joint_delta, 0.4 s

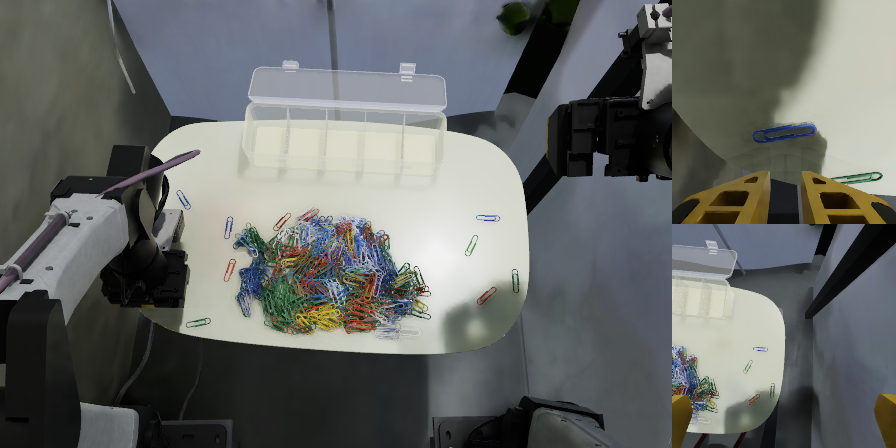R joints -12 76 99 -84 -5 -12, 275 -269 326, 49 0 -87, 3 -100 2, 94. L joints -3 90 45 -55 1 -1, 192 220 24, -18 0 -98, -3 -100 1, 14. Camera 9 -5 878, 31 0 -95, -1 -100 0

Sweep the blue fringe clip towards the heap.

L510534482536511469499
